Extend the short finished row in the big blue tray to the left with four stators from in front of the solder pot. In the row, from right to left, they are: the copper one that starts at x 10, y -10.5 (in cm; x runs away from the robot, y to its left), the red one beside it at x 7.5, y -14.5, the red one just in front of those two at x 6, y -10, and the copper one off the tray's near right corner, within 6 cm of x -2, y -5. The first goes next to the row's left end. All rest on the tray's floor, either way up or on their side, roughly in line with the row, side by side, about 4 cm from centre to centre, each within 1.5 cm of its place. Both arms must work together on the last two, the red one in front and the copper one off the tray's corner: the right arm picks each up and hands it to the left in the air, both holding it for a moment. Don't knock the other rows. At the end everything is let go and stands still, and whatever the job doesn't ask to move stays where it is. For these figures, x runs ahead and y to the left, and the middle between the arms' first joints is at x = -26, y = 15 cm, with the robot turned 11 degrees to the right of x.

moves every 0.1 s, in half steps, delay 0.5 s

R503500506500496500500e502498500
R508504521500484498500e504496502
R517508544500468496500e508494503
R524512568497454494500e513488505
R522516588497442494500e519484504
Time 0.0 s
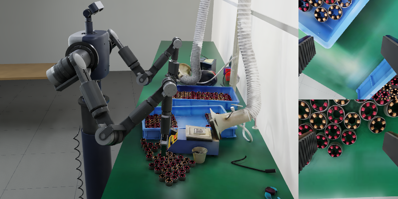C520 R518687585496600499487499401074e463654568 L541676795492600503554507416073e497651779

R515520601497434494500e521480506
R504524608498430496500e521478504
R488528612500428498500e523476504
R473534606498428498500e520474500
R460538595498432500500e520474500
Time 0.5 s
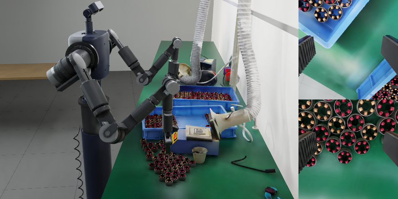C520 R522689597500600498513498401074e465652569 L541676795492600503554507416073e497651779

R452540580498438504500e520474500
R448538562496446504500e518474498
R450534544496456504500e516478498
R461526528498468504500e510484497
R475516513498482504500e506490497
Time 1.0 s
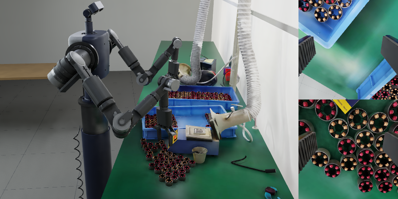C520 R520697626504600500570497429074e470647570 L541676795492600503554507416073e497651779

R490508503498494502500e502496498
hold
hold
R498502496
R498502496
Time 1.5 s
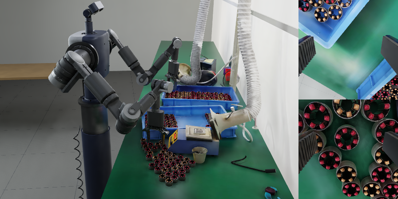C520 R509705640500600500592500462074e474641570 L541676795492600503554507416073e497651779

hold
R500502496500498500469 L500500500500500500474
R500502496500498500469 L500500500500500500474
R500502496500500500478 L500500500500500500482
R500502496
R502502496500500500505e503486490
R502502496e505482487
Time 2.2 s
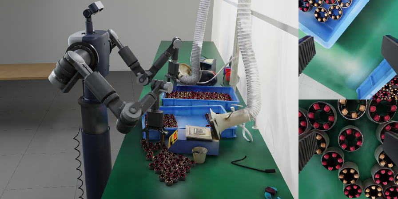C520 R508705640500600500593500464070e475641570 L541676795492600503554507416070e497651779

R501502494
R500502496
R500504498
hold
Re504492496 Le501502510
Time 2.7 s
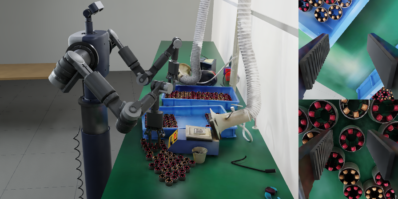C520 R508706640500600501594500465041e475640569 L541676795492600503554507416045e497651779

Re504492496 Le501502510
hold
hold
hold
hold
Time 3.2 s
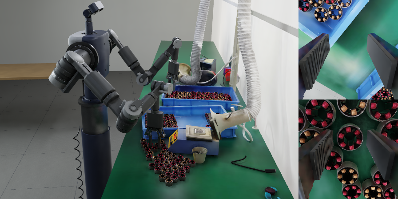C520 R508706639500600500593500464041e475639568 L541676795492600503554507416045e497651779

R502502498500494500500
R501504494500486500500
R499510494500490500500
R500516496
R498514500
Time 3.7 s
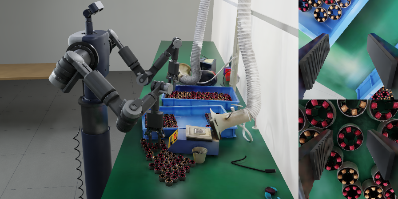C520 R508706639500600500593500465041e475638567 L541676795492600503554507416045e497651780

R498510500e505488493
R500506500500498500484e505486493
R502500496498498500484
R500500500500500500489
R500500502500500500493
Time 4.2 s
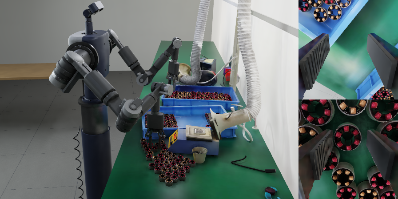C520 R509708638500600501595500470041e475638566 L541676795492600503554507416045e497651780

R500500500500500500493
R500500500500500500493
R500500498500510500490
R500500498500520500490
R500498496500528500504
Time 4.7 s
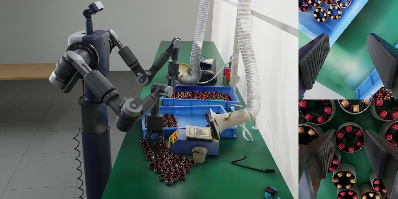C520 R508710638500600500596500471033e475637565 L541676795492600503554507416045e497651780

R501498494500532500500
R501500494500532500500e497496492
R499500494500534500490e499494492
R501498492500534500490
R501498494500534500504
R499500494500534500500
R499502494500532500490
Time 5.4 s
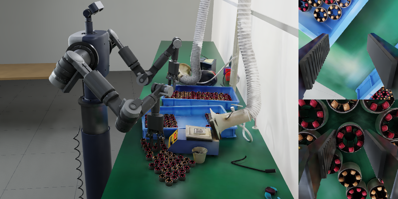C520 R508709637500600500587500450033e474637565 L541676795492600503554507416045e497651780

R499500494500534500490
R499500494500534500504e499494492
R500502496500534500500e499492492
R499502492500534500490
R501500494500532500490
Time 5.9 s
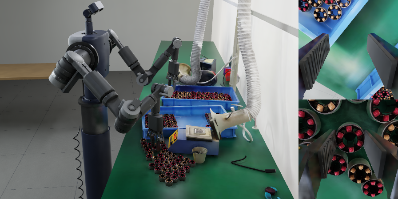C520 R509709636500600500566500425033e473638564 L541676795492600503554507416045e497651780

R501502494500532500504
R500502496500524500500
R498502498500516500490
R500500500500508500516e503490494
R500500500500502500517e505488493
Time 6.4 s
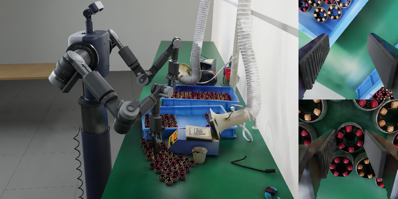C520 R509709634500600501538500408033e472638563 L541676795492600503554507416045e497651780

R502500498500500500514
hold
hold
hold
hold
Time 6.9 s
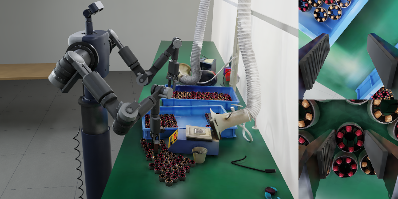C520 R508710634500600500523500403040e472639563 L541676795492600503554507416045e497651780

R500492500
R500486498
R502482500
R502478500
R502476500e513476495
R502476500e513472493
R502486498
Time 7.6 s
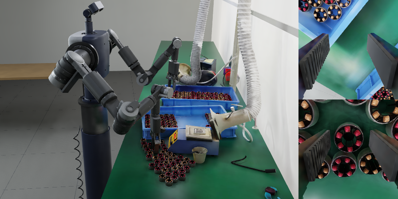C520 R508709634500600501523501403047e472638563 L541676795492600503554507416045e497651780

R502494500
hold
hold
R507508531500502500500e513508529
R518522589500506500500e533522581
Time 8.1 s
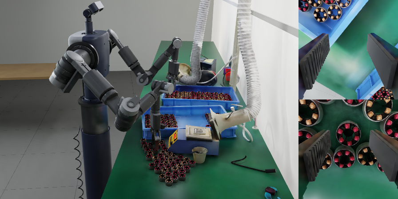C520 R509704634500600501523501403047e475635562 L541676795492600503554507416045e497651780

R516522605500504500500e537524595
R503510564e520514554
R498500522
hold
hold
hold
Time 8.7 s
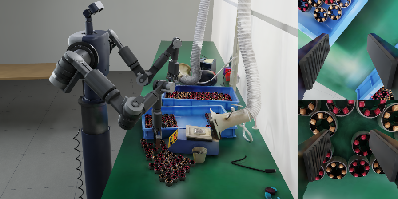C520 R511706643500600500519500402047e478636569 L541676795492600503554507416045e497651780

R500504504500504500500
R499508508500508500500
R499514506
R498518502
R498516500
R500514500
R500508500500500500478
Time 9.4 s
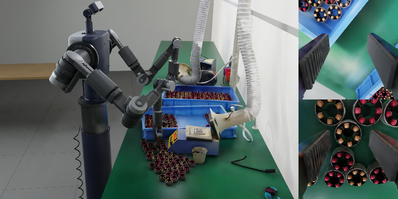C520 R512706648501600500517500402047e480637575 L541676795492600503554507416045e497651780

R498502500500500500478e504492496
R498500500500500500486e504492496
R500500498500500500494
R500500500500500500494
R500500500500500500494
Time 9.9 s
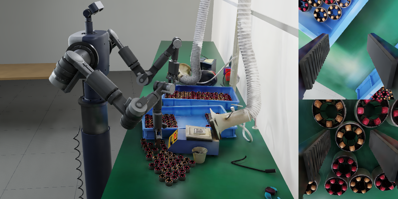C520 R512710649500600500515500401044e479639576 L541676795492600503554507416045e497651780

R500494500500500500504
R502490500
R502482500
R500476500
R500474500
R502474502
R502474502
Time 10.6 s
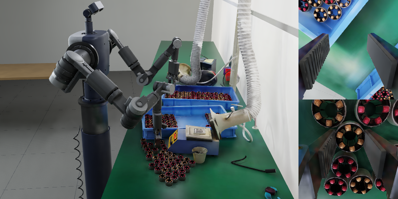C520 R511710649500600500516500401033e480638576 L541676795492600503554507416045e497651780

R502474500e511476495
R502474500e511474493
R504474498
R502474500
R502474502
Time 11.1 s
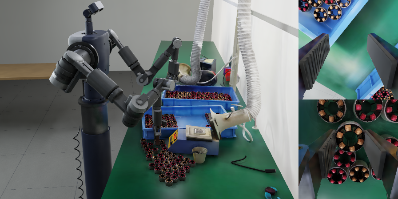C520 R511704648500600500516500401033e481636576 L541676795492600503554507416045e497651780

R502474502
R502474500
R502486500
R502496500e504488496
Re504490496
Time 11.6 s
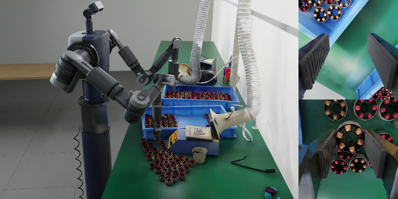C520 R511698649500600500516500401033e484631575 L541676795492600503554507416045e497651780

hold
hold
hold
L504502498e500500500
L513506493498506496500e498502502
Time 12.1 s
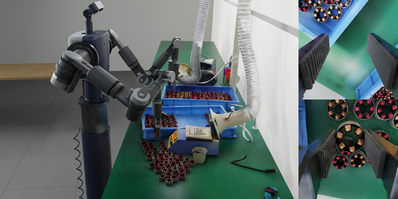C520 R511694649500600500516500401033e485629575 L541676795492600503554507416045e497651780

L529510485493514493500e497504506
L542516475491520489500e497506508
L552518464488524485500e495508511
L557522450484528484500e493510513
L562522437482532482500e494512515
L564520423478534480500e492512517
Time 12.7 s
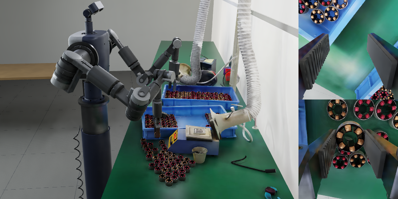C520 R511694649500600500516500401033e485628575 L543676794494600501551504414045e497651780

L560516405474536479500e492514519
L555508391469536477500e490514519
L545500378465536478500e488516521
L534490370461534478500e488516521
L521478365460532480500e488516523
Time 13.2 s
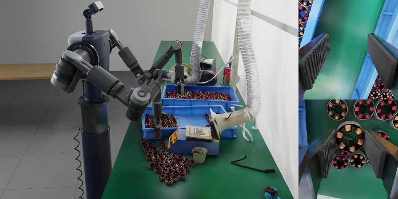C520 R511694649500600500516500401033e485628575 L559681780509599486527484405045e495654783

L509464364456530483500e488514523
L500452367454526483500e488514523
L490440376452522485500e486516524
L482430387451520489500e486514524
L479422402451514491500e486514522
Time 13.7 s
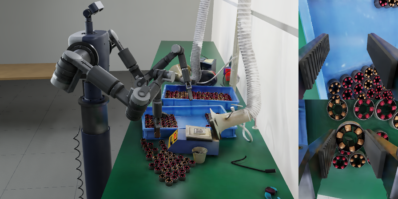C520 R511694649500600500516500401033e485628575 L572679747520585450488452413045e493658788

L479416418453510495500e486514522
L481416434455508497500e488512521
L484416449456504499500e488510519
L488422463460502502500e488510517
L493430477464502506500e492508515
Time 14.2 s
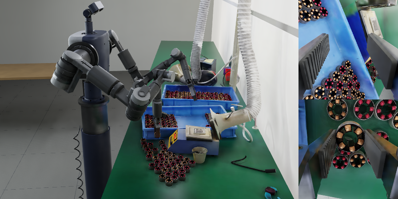C520 R511694649500600500516500401033e485628575 L571662713515550415463423448045e490661794

L498438486468500505500e491506513
L501450492474498505500e491506513
L502462496480498504500e493506511
L502474500486498504500e495504507
L502486500492498503500e496502504
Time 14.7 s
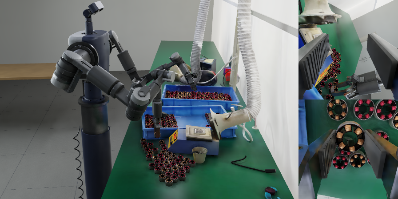C520 R511694649500600500516500401033e485628575 L567638698511511401459410485045e486664799

L500496500e498502502
hold
hold
hold
hold
